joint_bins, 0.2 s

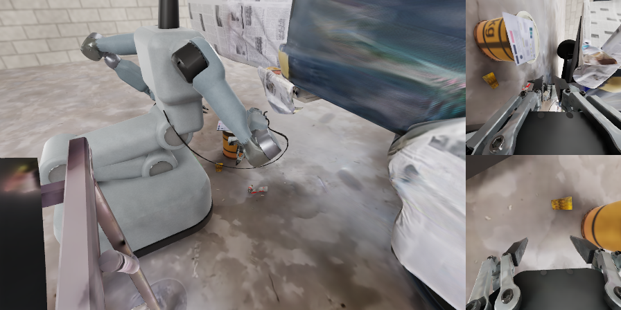R joints -35 58 -37 98 -38 4 -72, 273 -10 135, -14 28 -95, 52 83 17, 87. L joints 143 -46 -54 -117 -111 21 31, 225 261 336, 74 -58 -34, 27 -21 94, 20. Camera -263 -903 893, 41 71 -57, 87 -50 0

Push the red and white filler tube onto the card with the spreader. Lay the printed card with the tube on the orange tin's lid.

137 138 103 128 101 144 131 205 130 131 129 128 126 125 129 51
